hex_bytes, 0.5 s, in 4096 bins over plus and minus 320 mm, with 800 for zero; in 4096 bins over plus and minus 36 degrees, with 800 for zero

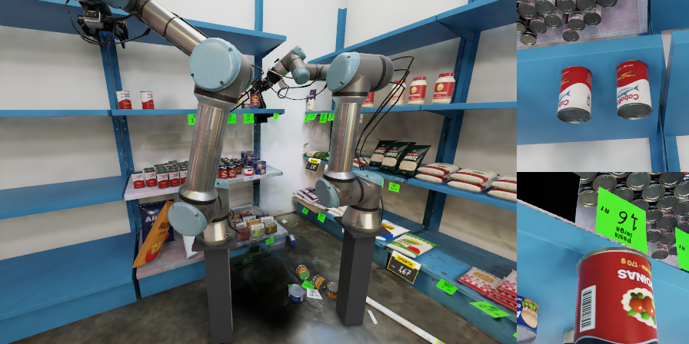R -17 -118 1307, -74 56 38, -47 -2 -88, 53. L -545 -257 908, -25 53 81, -96 0 -29, 66. Camera 794, 0 26 97, 100 1 0

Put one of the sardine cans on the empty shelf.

7C479687081F7FF7F8BF68008008008008008003DE
